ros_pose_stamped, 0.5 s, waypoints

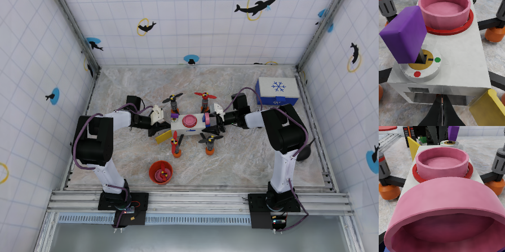R 335 -28 80, -4 96 -28, 100 4 -1, 75. L 318 131 78, 11 -86 -50, -99 -14 2, 1. Camera -172 14 950, 49 2 -87, 1 -100 -2
right_pose: {position: {x: 0.3346, y: -0.0284, z: 0.0800}, orientation: {x: -0.555, y: -0.575, z: -0.415, w: 0.435}}
right_gripper: {position: 0.0747}
left_pose: {position: {x: 0.3184, y: 0.1312, z: 0.0778}, orientation: {x: 0.656, y: -0.564, z: 0.374, w: 0.335}}
left_gripper: {position: 0.0010}

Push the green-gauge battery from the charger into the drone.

right_gripper: {position: 0.0343}
left_pose: {position: {x: 0.3122, y: 0.1352, z: 0.0776}, orientation: {x: 0.648, y: -0.573, z: 0.372, w: 0.337}}
left_gripper: {position: 0.0018}
